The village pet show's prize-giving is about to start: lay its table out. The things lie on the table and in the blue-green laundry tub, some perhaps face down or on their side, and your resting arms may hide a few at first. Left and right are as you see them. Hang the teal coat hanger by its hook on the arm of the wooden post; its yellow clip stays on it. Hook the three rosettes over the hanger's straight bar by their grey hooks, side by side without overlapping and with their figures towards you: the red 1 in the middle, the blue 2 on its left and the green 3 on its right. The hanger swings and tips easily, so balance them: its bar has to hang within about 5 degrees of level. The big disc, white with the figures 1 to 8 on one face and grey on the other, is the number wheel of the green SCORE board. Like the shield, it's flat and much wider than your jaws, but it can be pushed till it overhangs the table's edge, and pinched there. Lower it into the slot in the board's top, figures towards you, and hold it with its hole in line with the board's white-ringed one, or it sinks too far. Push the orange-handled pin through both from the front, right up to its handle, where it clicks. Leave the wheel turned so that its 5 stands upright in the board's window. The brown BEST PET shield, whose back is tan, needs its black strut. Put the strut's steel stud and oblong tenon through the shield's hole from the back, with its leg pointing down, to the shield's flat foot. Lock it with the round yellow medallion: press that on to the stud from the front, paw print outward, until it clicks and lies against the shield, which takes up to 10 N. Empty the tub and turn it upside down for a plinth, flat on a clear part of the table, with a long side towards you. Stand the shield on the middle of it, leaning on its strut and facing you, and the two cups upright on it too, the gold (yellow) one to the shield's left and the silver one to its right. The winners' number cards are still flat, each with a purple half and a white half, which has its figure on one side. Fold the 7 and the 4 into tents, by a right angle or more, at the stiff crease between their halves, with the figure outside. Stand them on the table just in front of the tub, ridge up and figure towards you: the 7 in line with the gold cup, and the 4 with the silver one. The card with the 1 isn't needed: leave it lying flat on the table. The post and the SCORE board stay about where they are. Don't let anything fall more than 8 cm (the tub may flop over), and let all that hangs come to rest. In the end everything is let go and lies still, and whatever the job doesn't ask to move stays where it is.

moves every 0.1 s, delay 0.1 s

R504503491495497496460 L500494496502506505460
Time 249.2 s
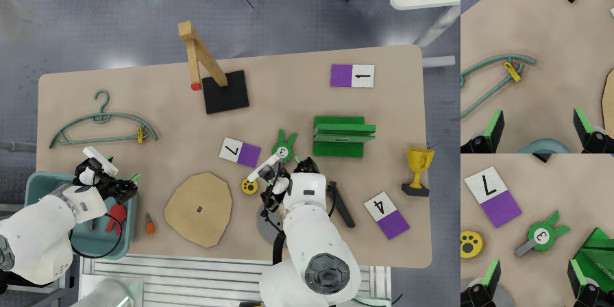C578 R496697253478585548578485561087e547586133 L391690255519586547584510447087e341585129

R507506483490493492460 L501488492504512510460
R509505479487492490460 L501486486505513513460
R508503480487492491460 L500488484505513513466
R508507480487492491460 L500493484505513512476
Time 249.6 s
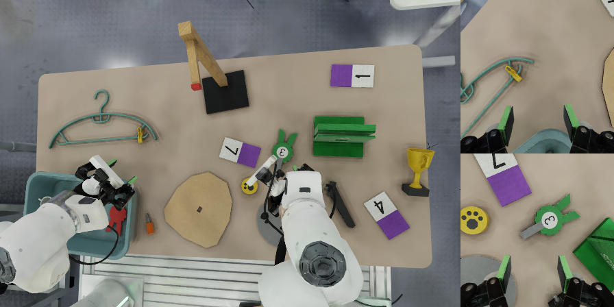C578 R499700246485593534570486570059e548586131 L392685252515586549572525435061e340586124

R508506481487491492460 L501493485505513512485
R509505480487491492460 L501494483504513513494
R508506480487491493466 L501495482504513513500
R508506481487491493476 L500496483503513513500
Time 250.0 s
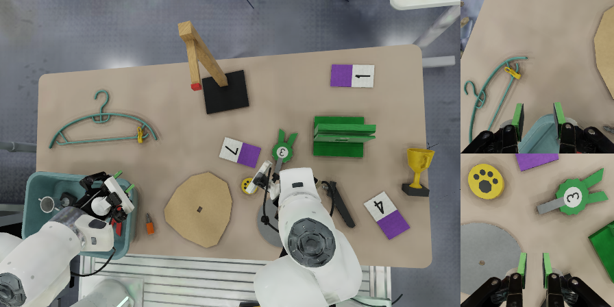C578 R503703237493599514559492581019e548586131 L393683245509585551551540424041e339588116

R508507481486491493486 L501497482503513513500
R505503490492495496500 L502497482503513513500
L502497482503513513500
L501499482503513513500
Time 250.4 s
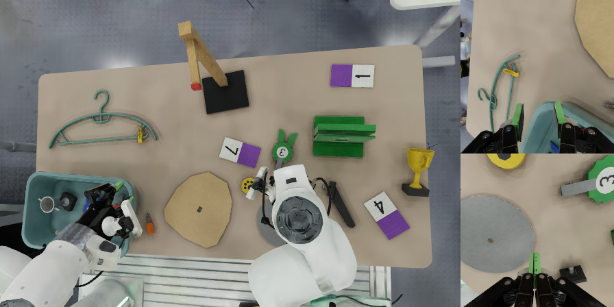C578 R506705231500600499551501586000e547586134 L394682239504584553530550419041e338590109

L502499483502513514500
L502500483502513514500
L502500482502512514500
L502501482502512513500
